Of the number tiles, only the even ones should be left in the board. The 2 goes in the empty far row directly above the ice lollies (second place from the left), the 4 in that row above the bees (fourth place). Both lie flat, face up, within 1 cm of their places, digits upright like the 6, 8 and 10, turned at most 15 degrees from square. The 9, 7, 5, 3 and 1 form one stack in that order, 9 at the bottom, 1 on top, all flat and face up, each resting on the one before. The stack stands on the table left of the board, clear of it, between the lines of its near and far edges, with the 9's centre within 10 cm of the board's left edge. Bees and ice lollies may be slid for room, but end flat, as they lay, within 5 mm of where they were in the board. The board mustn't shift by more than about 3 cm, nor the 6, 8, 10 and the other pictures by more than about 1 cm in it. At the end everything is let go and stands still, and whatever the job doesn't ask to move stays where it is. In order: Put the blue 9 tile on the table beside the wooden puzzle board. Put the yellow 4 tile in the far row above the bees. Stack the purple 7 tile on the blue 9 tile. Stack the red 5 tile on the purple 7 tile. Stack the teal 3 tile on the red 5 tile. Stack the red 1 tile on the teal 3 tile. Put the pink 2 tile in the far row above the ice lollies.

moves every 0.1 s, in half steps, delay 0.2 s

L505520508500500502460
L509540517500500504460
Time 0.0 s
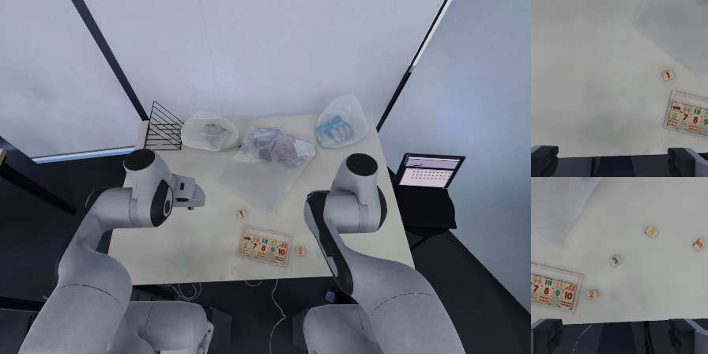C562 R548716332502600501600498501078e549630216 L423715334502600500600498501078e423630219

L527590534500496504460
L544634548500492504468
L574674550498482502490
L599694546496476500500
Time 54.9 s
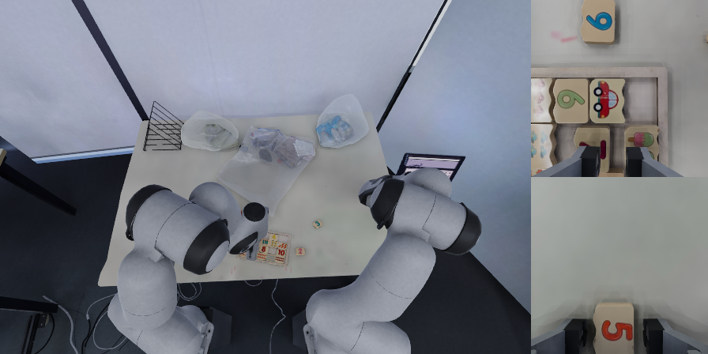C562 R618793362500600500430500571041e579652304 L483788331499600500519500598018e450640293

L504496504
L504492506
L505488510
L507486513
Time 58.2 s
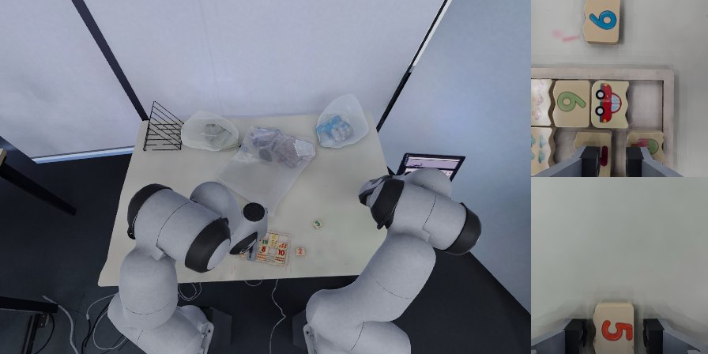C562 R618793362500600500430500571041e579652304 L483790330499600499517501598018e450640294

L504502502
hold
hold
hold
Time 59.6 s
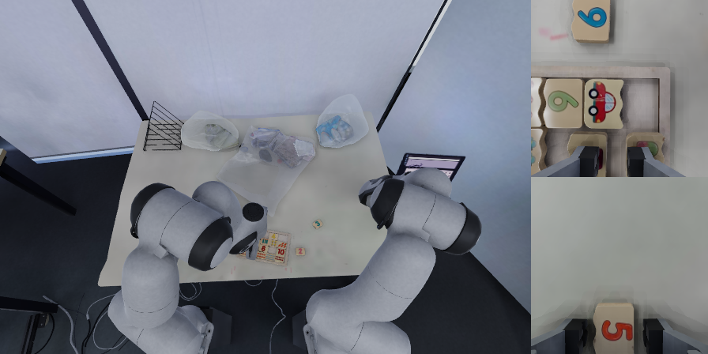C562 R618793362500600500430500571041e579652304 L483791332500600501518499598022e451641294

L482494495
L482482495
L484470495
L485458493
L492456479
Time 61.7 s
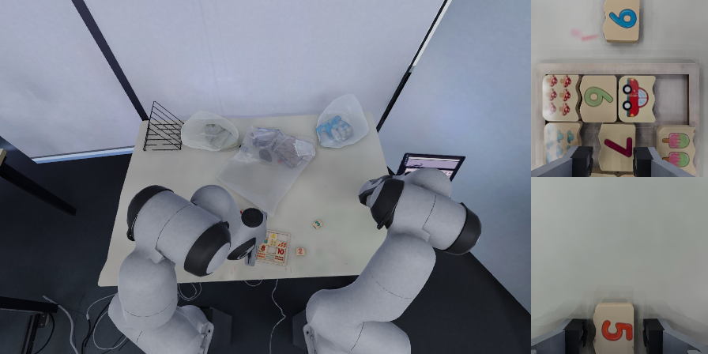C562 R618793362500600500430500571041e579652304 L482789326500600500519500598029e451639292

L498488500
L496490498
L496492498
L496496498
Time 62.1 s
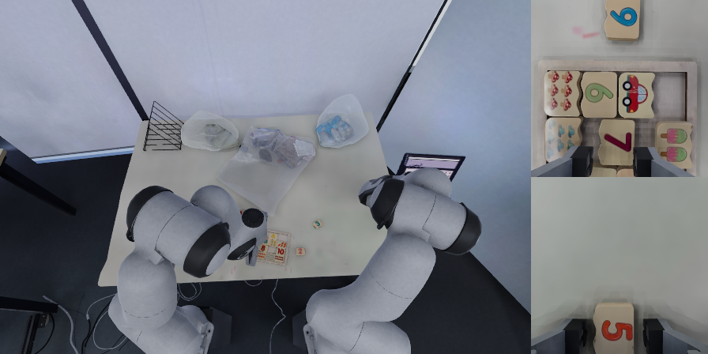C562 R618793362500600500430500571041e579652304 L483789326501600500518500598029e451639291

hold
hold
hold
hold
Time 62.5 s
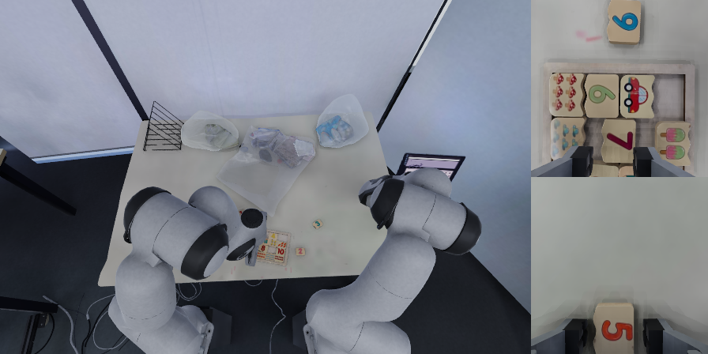C562 R618793362500600500430500571041e579652304 L483788326501600501518499598029e450638290

L498504504
L495504508
L493508510
L493510510
L495512510
L497516508
L498518506
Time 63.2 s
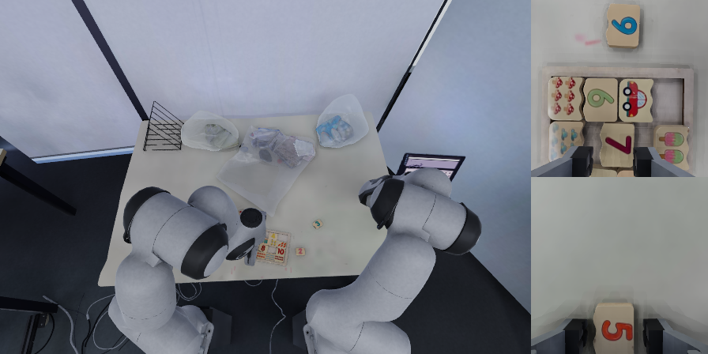C562 R618793362500600500430500571041e579652304 L482788326500600501518499598029e450638290

L500518506
L500518506
L502518506
L502518506
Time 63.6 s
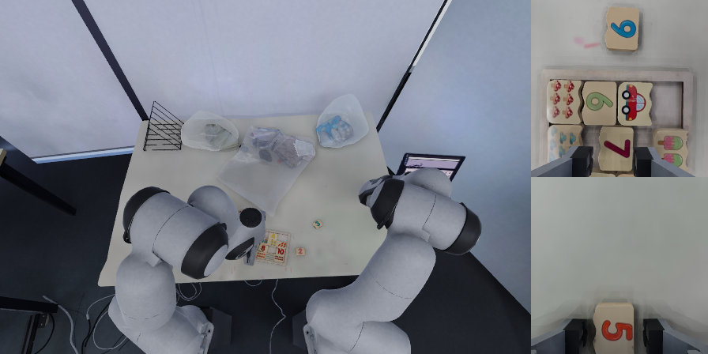C562 R618793362500600500430500571041e579652304 L481788326500600501517499598029e450638291

L502516506
L504516506
L503512508
L504508506
L502504506
hold
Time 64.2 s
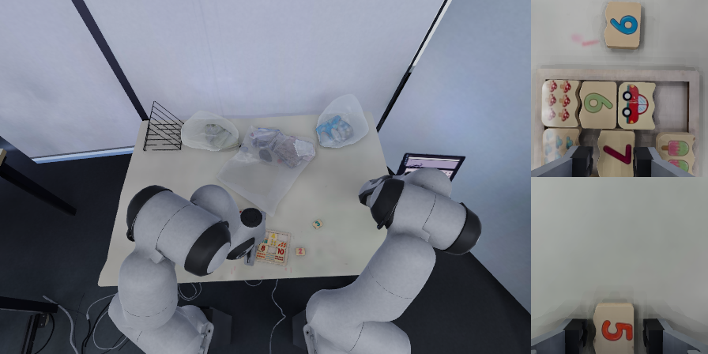C562 R618793362500600500430500571041e579652304 L481790327500600500518500598029e451639292

hold
L498496500
L500496498
L500496496
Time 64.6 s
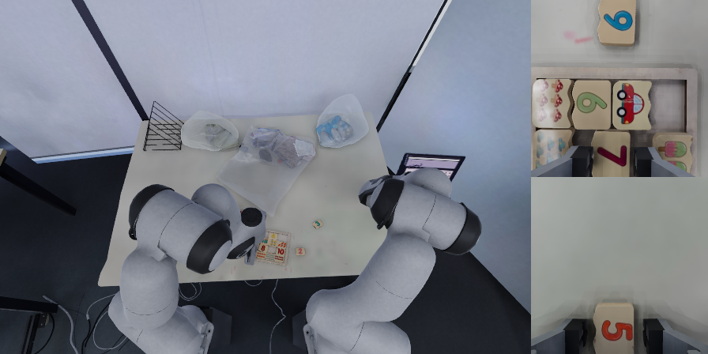C562 R618793362500600500430500571041e579652304 L481791327500600500518500598029e451640293

L500496496
L500496496
L500496496
L500496496
L500502496
L500506496
L500508496
L500512496
L500512496
L500510498
L500510498
L500508498
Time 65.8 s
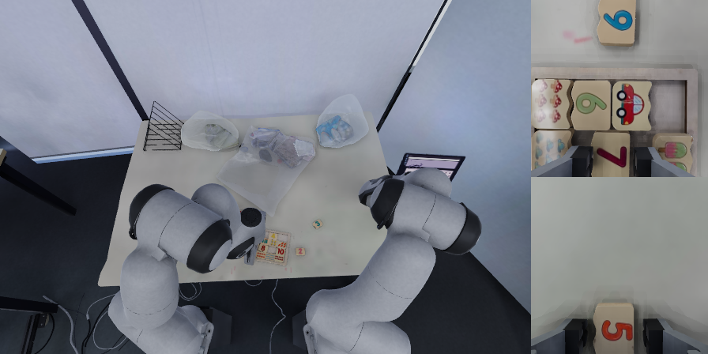C562 R618793362500600500430500571041e579652304 L481791327501600500518500598029e451640293

L500508498
L500506500
hold
hold
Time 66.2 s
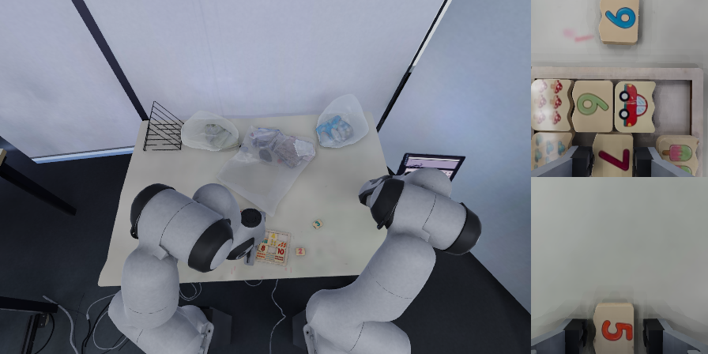C562 R618793362500600500430500571041e579652304 L481792327501600500518500598029e451641294

L504500502
L504500502
L504500502
hold
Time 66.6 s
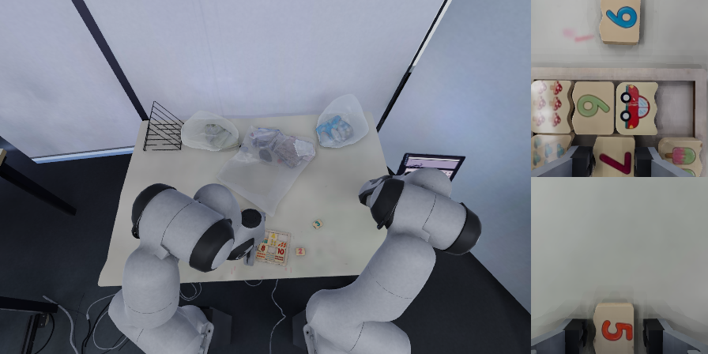C562 R618793362500600500430500571041e579652304 L481792327500600500518500598029e452641294

hold
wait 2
L500500500498498502492
L500500500500498502492
hold
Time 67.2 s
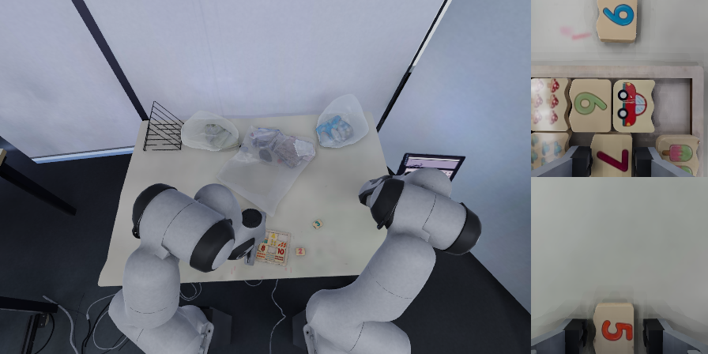C562 R618793362500600500430500571041e579652304 L482792327500600500519500598027e452641294

hold
hold
L494488494498500500507
L491476487
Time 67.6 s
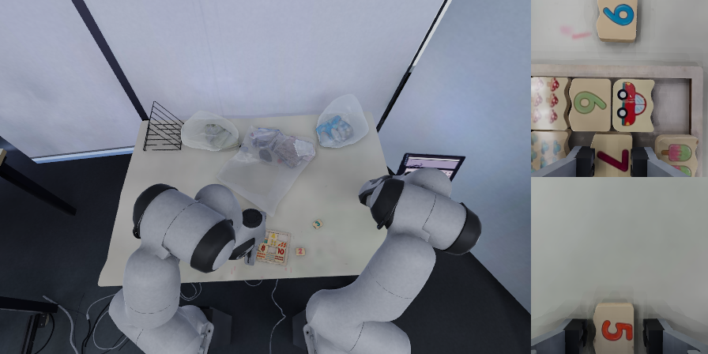C562 R618793362500600500430500571041e579652304 L482792327500600501518499598024e452641294

L489462487
L491448489
L478444494
L464446499
L431450507500502500500
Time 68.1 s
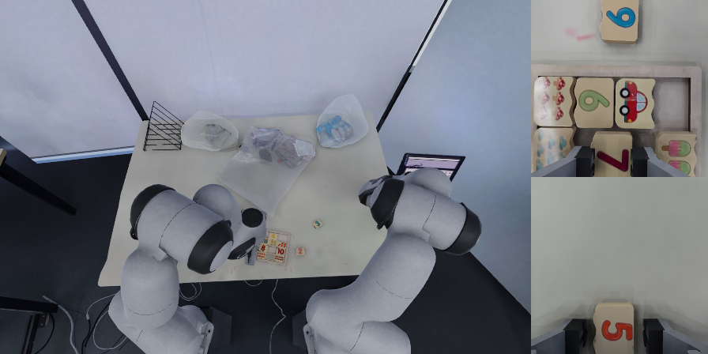C562 R618793362500600500430500571041e579652304 L482790327500600500518500598024e451640293

L403454512500506500500
L386454515500508500500
L382452517500508500500
L407456509500508500500
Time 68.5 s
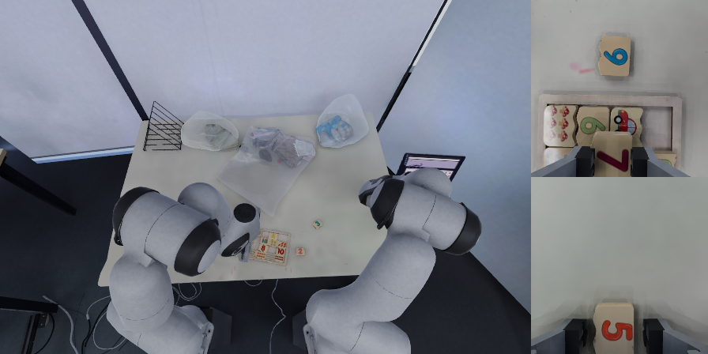C562 R618793362500600500430500571041e579652304 L474786330500600500517500599024e445636290

L432460503500508498500
L462478493500508498500
L483496489500506500500
L491506485
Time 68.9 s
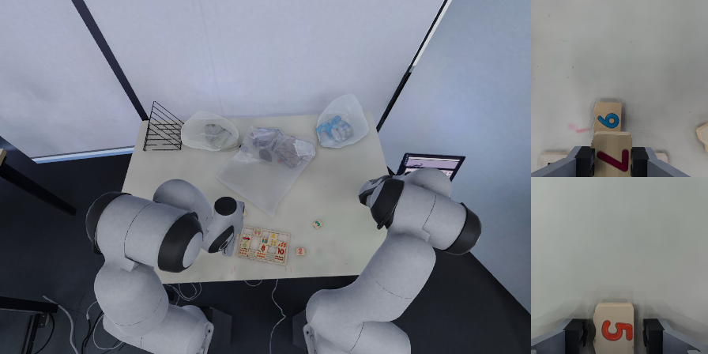C562 R618793362500600500430500571041e579652304 L461783333500600500518500598024e437634289

L495510488
L495508490
L496506494
L498502496
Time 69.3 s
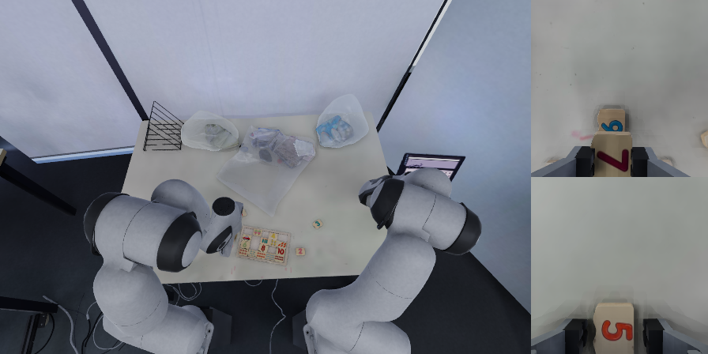C562 R618793362500600500430500571041e579652304 L460783332499600499520501598024e436634289

hold
hold
hold
hold
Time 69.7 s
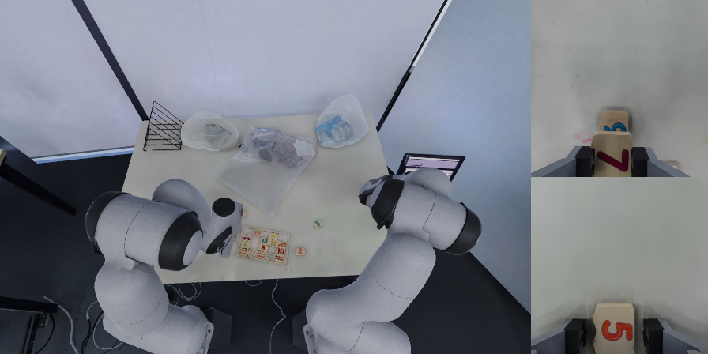C562 R618793362500600500430500571041e579652304 L459784332499600498520502598024e437634290

L498500496
L498500496
hold
hold
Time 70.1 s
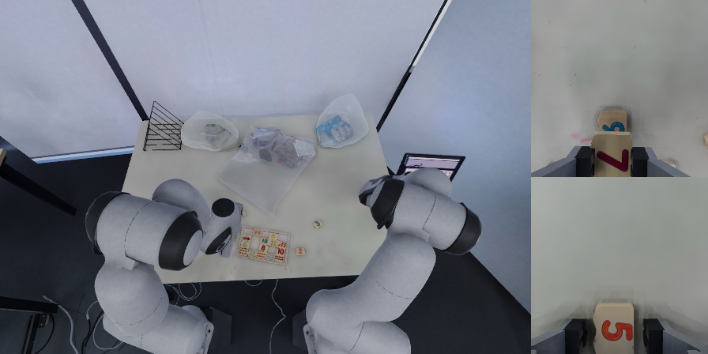C562 R618793362500600500430500571041e579652304 L459784332499600500521500598024e437634290

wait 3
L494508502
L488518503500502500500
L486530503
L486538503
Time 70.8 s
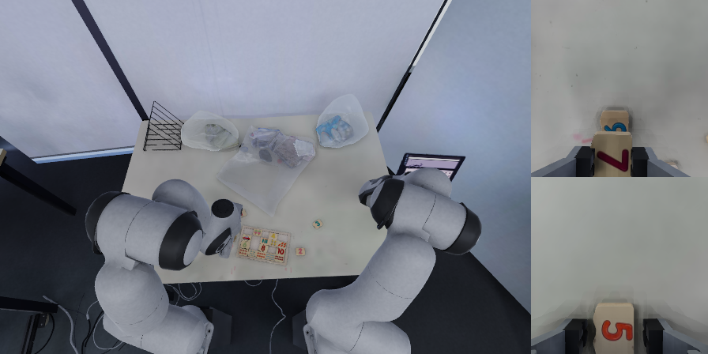C562 R618793362500600500430500571041e579652304 L459784332500600500521500598024e437634290

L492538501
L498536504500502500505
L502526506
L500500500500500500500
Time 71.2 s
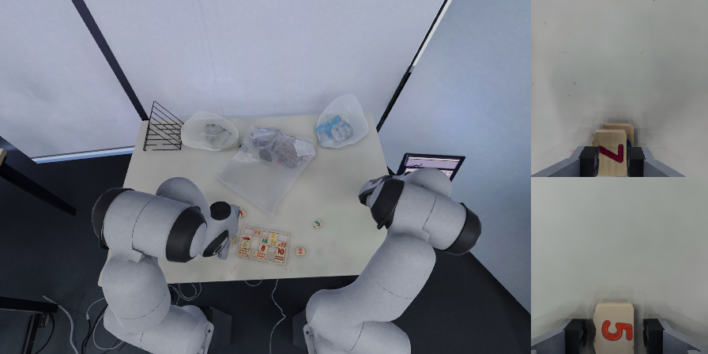C562 R618793362500600500430500571041e579652304 L457788331500600500521500598020e438636294

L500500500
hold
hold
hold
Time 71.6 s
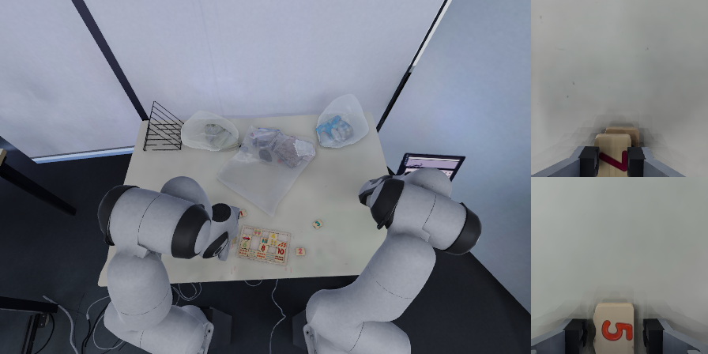C562 R618793362500600500430500571041e579652304 L457790331500600500521500598020e439638295

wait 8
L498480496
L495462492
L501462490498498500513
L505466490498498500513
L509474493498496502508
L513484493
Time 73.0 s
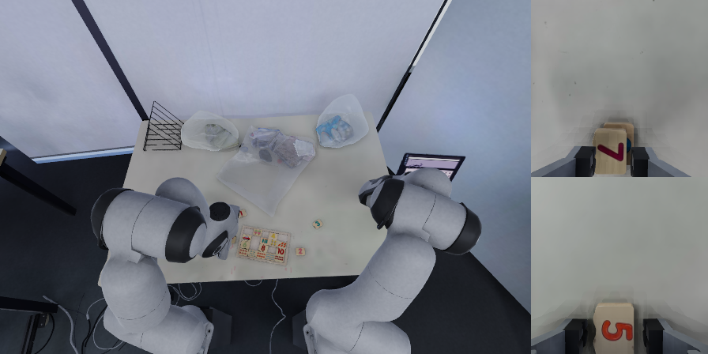C562 R618793362500600500430500571041e579652304 L457786331501600501521499598029e437636293

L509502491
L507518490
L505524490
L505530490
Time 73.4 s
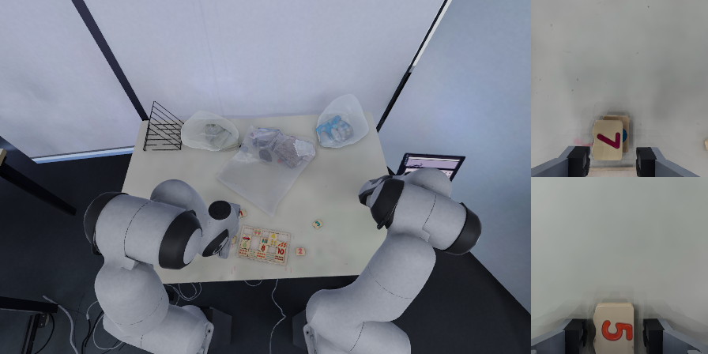C562 R618793362500600500430500571041e579652304 L458784332501600502519498598033e436634290

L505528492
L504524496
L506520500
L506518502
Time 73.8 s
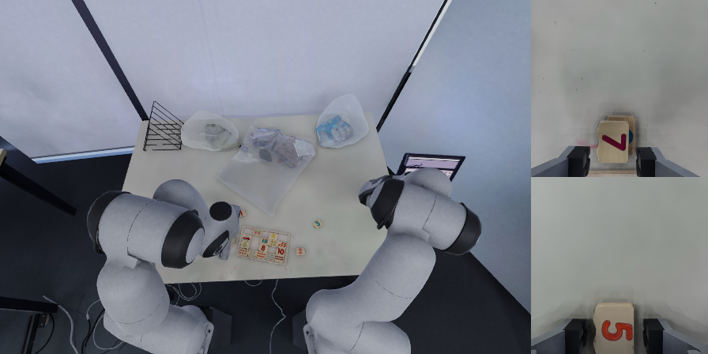C562 R618793362500600500430500571041e579652304 L458785330500600500519500598033e437635291

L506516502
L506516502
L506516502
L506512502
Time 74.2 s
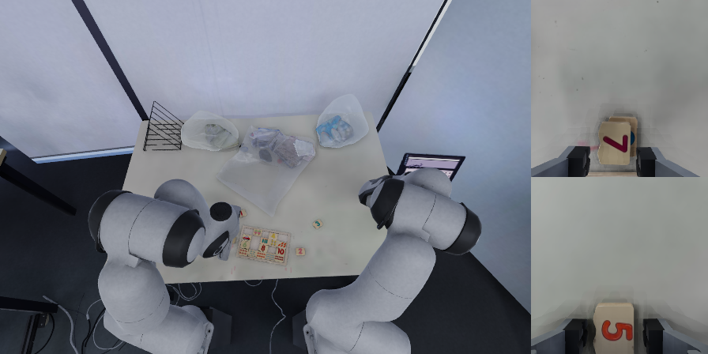C562 R618793362500600500430500571041e579652304 L458786330500600500519500598033e438635291

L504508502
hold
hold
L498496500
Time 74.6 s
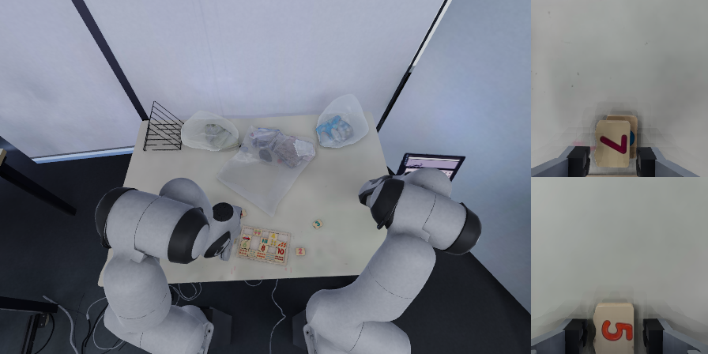C562 R618793362500600500430500571041e579652304 L459788330500600500519500598033e439637293

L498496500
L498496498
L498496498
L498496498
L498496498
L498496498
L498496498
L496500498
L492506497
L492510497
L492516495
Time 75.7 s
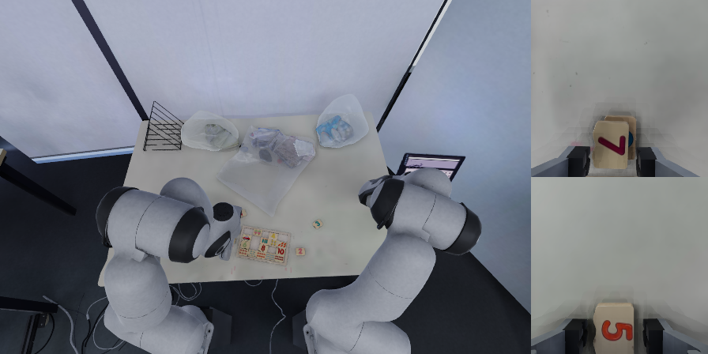C562 R618793362500600500430500571041e579652304 L458788331500600500518500598033e439637294

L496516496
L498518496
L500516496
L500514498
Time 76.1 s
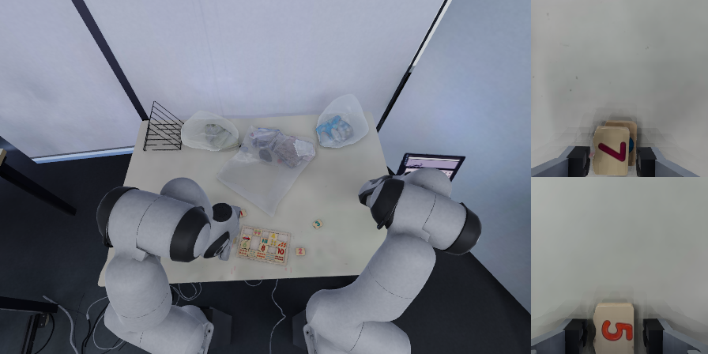C562 R618793362500600500430500571041e579652304 L458788331500600501518499598033e439637294

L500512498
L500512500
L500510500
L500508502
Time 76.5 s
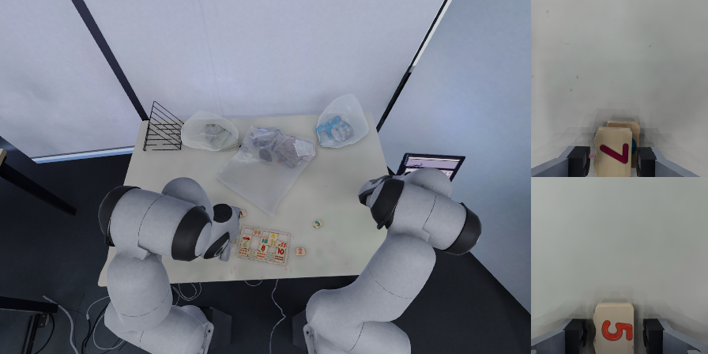C562 R618793362500600500430500571041e579652304 L458789330500600500518500598033e440638295

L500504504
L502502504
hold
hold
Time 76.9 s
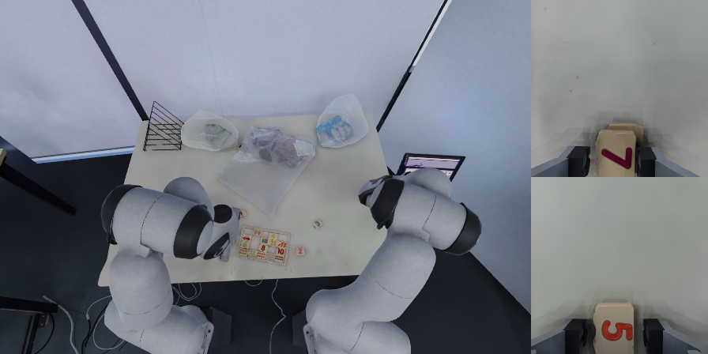C562 R618793362500600500430500571041e579652304 L457790330500600500519500598033e440638296

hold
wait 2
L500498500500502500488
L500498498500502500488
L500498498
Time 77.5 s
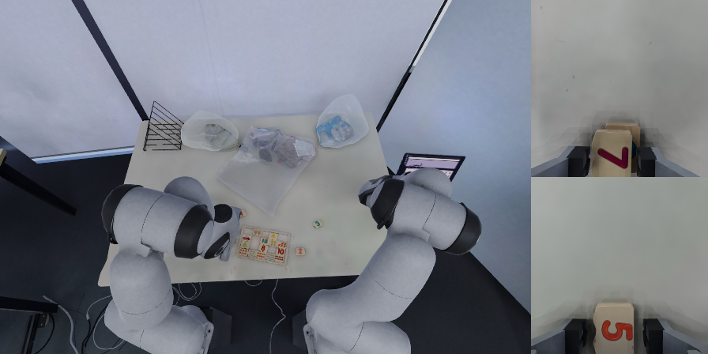C562 R618793362500600500430500571041e579652304 L458790330500600500519500598028e440639296

L500498498
L500498498
L496486494
L493476487
L493462487
L493448487
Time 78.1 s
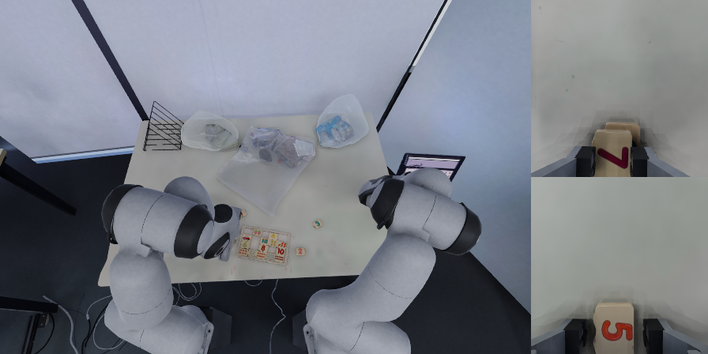C562 R618793362500600500430500571041e579652304 L458790330500600500520500598024e440638296

L498440496
L502436502
L504438506
L504444506498500502500
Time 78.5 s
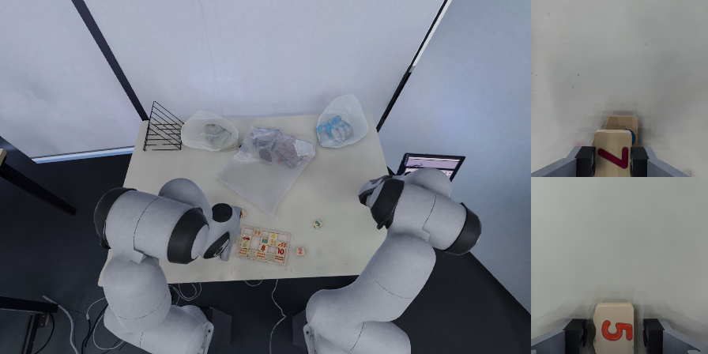C562 R618793362500600500430500571041e579652304 L459786330500600501520499598024e438636292

L498468502
L494492498
L492508495
L492514493
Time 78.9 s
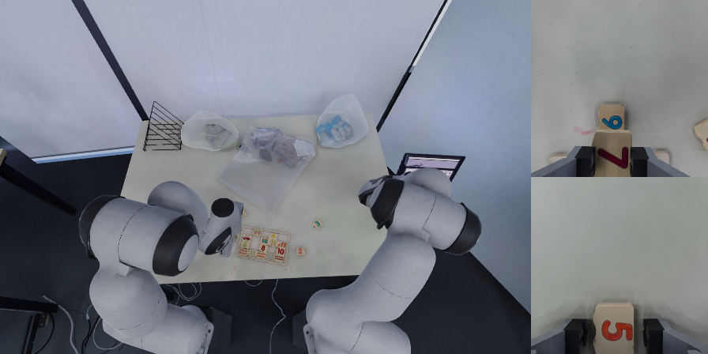C562 R618793362500600500430500571041e579652304 L460781332500600501522499598024e435632287

L492514493
L494510496
L498506498
hold
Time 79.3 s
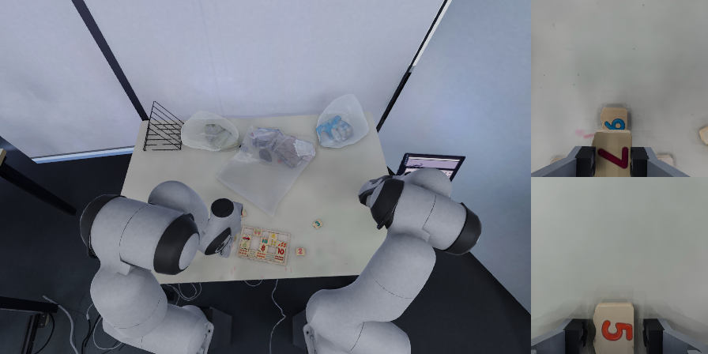C562 R618793362500600500430500571041e579652304 L459782332500600500521500598024e435633288

hold
L494512504
L488522505
L486534505
L488540505
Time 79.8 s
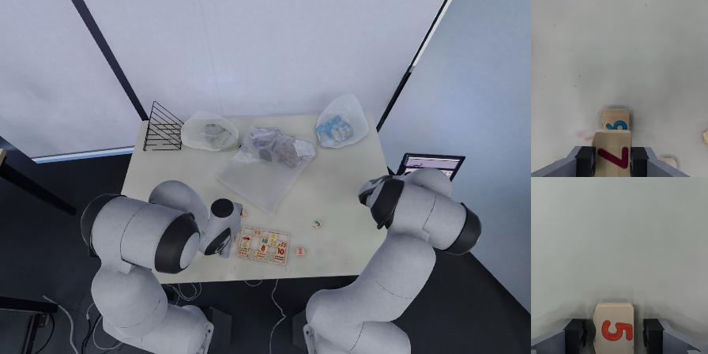C562 R618793362500600500430500571041e579652304 L459783331500600500521500598024e436633289

L496540504
L502534504
L504526504
L506516504
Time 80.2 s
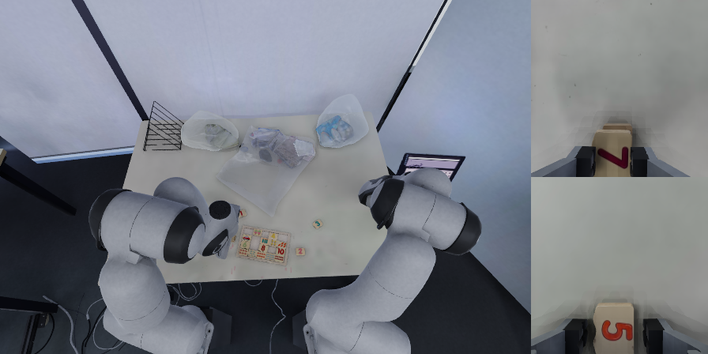C562 R618793362500600500430500571041e579652304 L456787332499600500521500598024e437636293

L504510504
L504504504
L504502504
L504502502
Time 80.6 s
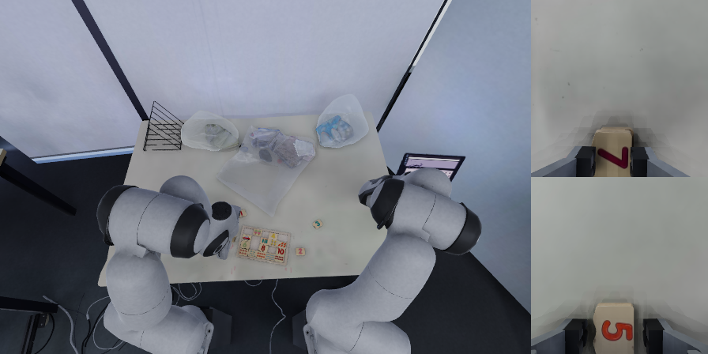C562 R618793362500600500430500571041e579652304 L457790332499600499522501598024e439638296

L504502502
hold
hold
hold
hold
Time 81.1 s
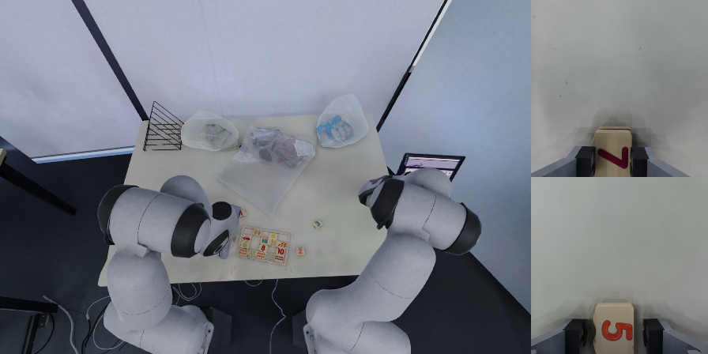C562 R618793362500600500430500571041e579652304 L457790332500600500521500598024e439638296

hold
hold
R500500498500500500480 L500498500500502500518
R500500498500500500480 L500498500500502500518
R498500498500500500494 L498498500500500500512
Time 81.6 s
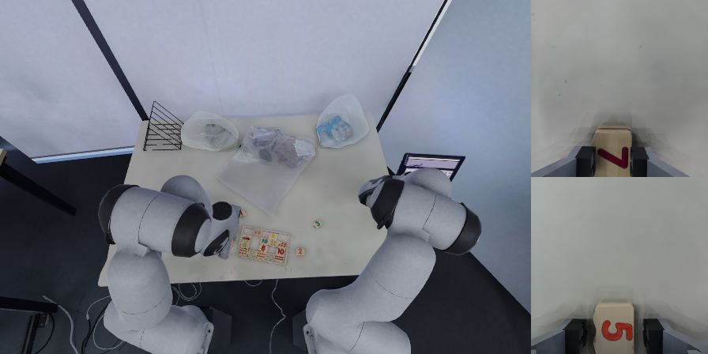C562 R619793362500600500430500571034e579652304 L457790332500600500521500598027e439638296

R496496496
R496496496
R498496496
R498496496500500500507
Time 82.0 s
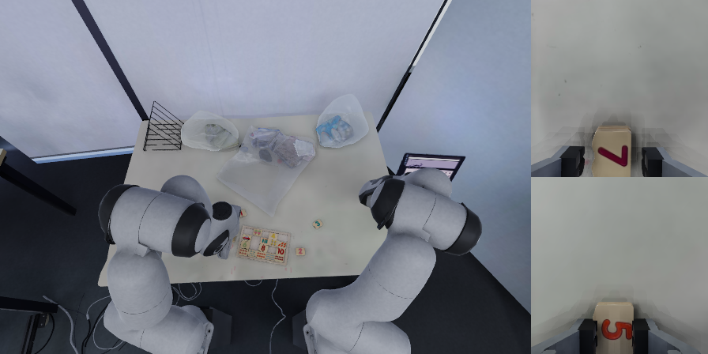C562 R619793362500600500430500571024e579652304 L457790332500600500521500598041e439638296

R498496496
R495478492 L496480496
R491460485 L495462490
R475446484498502502500 L482458499
R457434481498506502500 L467458505
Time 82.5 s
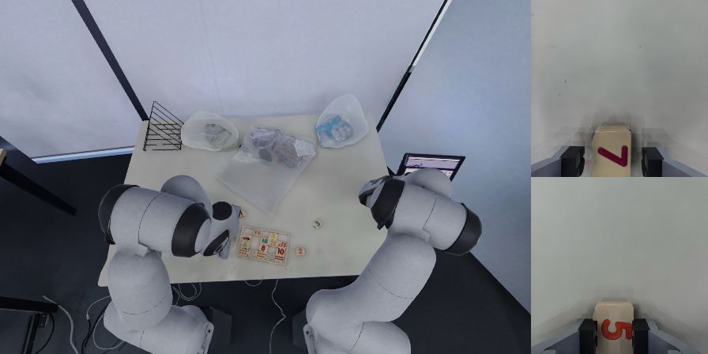C562 R619792362500600501430500571024e578651304 L457790332500600500521500598041e439638296

R414432473498514502500 L430454525
R372436468496522502500 L400452542
R333444459496530502500 L371448560
R311450453496534500500 L354442575
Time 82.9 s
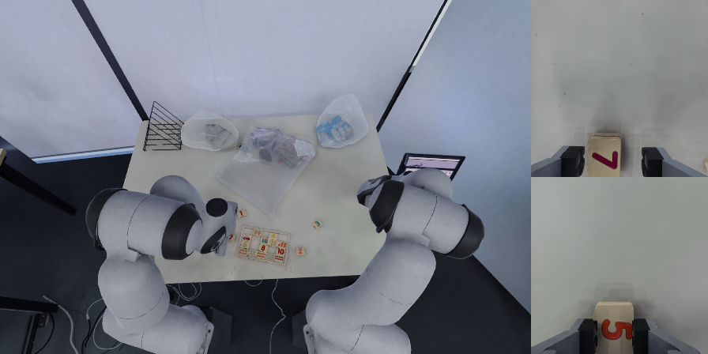C562 R614787361500600502432499573024e574647301 L453786335500600501520499598041e434636293

R305456449498538500500 L349440582
R308462445498538498500 L351440585
R312466443500540498500 L370444576
R316470445500540498500 L386450569496504498500
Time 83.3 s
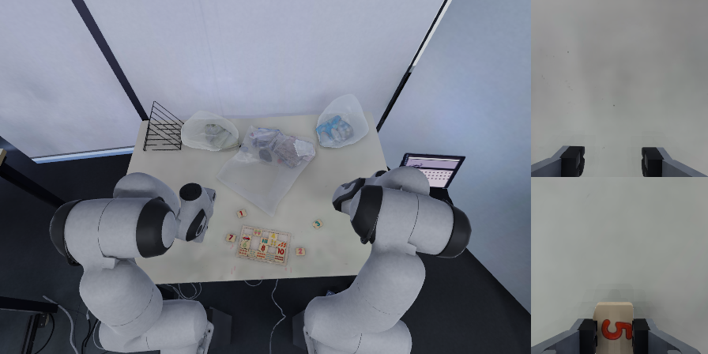C562 R586782357499600500443500582024e562639297 L431779347500600502519499598041e422633290

R316474447500540498500 L422462550496504498500
R317478450500540498500 L451472534496504498500
R317480452500542498500e435476455 L481484515494504498500
R319482454500542500500e439482459 L498490504494504496500
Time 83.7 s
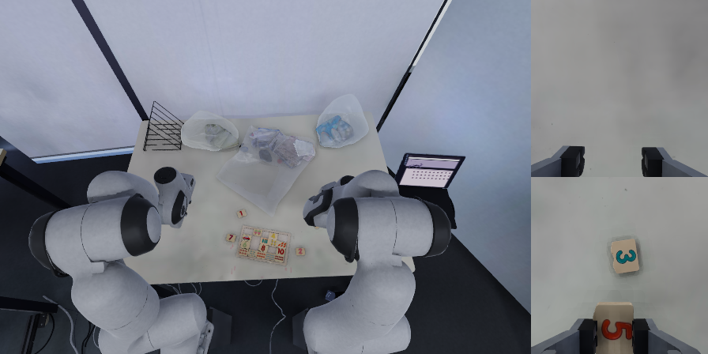C562 R557781351500600499458500591024e549635292 L412773358499600502519498598041e416632288

R321484456502540500500 L506494498494504496500
R319486458502538498500 L506496496494504496500
R317490458500538498500 L504496494494502496500
R315490459500538498500 L502496496494502496500
